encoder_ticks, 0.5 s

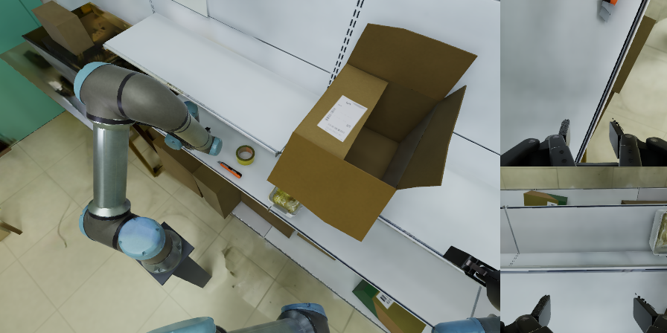R joints 45 -127 110 -96 -70 -40, 376 -366 635, 48 0 -88, 1 100 1, 87. L joints 106 -51 119 -163 -80 -93, 458 628 94, 2 19 -98, -93 -35 -8, 47. Camera 51 -58 1172, 39 30 -87, 61 -79 0
2560,607,3304,960,1249,1596,87,3256,1469,3403,193,1137,985,47

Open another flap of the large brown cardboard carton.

2560,607,3304,960,1249,1596,87,3457,1430,3400,195,1003,981,46
